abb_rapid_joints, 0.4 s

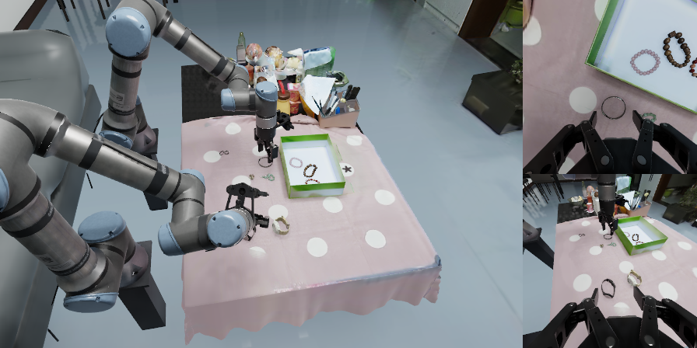R joints -95 -84 -136 -36 130 -70, 401 -291 165, 22 63 -74, 94 -34 0, 71. L joints -98 -111 -110 -49 90 -29, 523 88 41, 0 0 -100, 34 -94 0, 73. Camera 337 -904 996, 12 68 -72, 99 -17 0
T_ROB_R: MoveAbsJ [-94.5,-84.2,-136.3,-36.4,130.1,-70.3], vmax, fine, tool0;
T_ROB_R: g_MoveTo 70.5;
T_ROB_L: MoveAbsJ [-98.5,-111.4,-109.9,-49.0,90.1,-29.0], vmax, fine, tool0;
T_ROB_L: g_MoveTo 73.4;

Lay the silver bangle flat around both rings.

T_ROB_R: g_MoveTo 70.7;
T_ROB_L: MoveAbsJ [-98.4,-111.4,-109.9,-49.0,90.0,-28.9], vmax, fine, tool0;
